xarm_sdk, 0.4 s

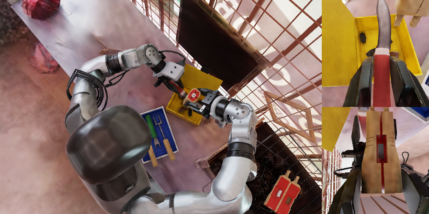R 290 20 204, -16 75 -64, -98 -22 -1, 42. L 304 88 96, 17 -77 -61, -97 -24 3, 18. Camera 89 -77 867, 16 20 -97, 78 -63 0
right.set_servo_cartesian([290.5, 20.4, 204.0, -179.1, 50.1, -76.8])
right.set_gripper_position(435)
left.set_servo_cartesian([303.8, 87.6, 95.9, 177.4, -52.3, -74.2])
left.set_gripper_position(190)

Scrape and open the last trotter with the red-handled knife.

right.set_servo_cartesian([335.4, 29.9, 195.6, -179.9, 50.1, -77.7])
right.set_gripper_position(0)
left.set_servo_cartesian([286.9, 83.0, 105.3, 177.8, -52.3, -74.8])
left.set_gripper_position(0)
